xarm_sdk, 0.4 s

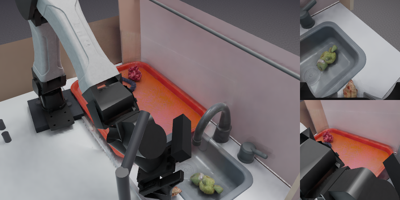R 152 -412 23, 56 -38 -73, -56 -83 0, 50. Camera -44 -704 557, 36 69 -63, 88 -47 0
arm.set_servo_cartesian([152.2, -411.9, 23.2, -180.0, -42.7, -34.3])
arm.set_gripper_position(573)

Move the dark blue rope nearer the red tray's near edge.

arm.set_servo_cartesian([156.3, -420.4, 57.2, -182.8, -44.2, -31.2])
arm.set_gripper_position(572)
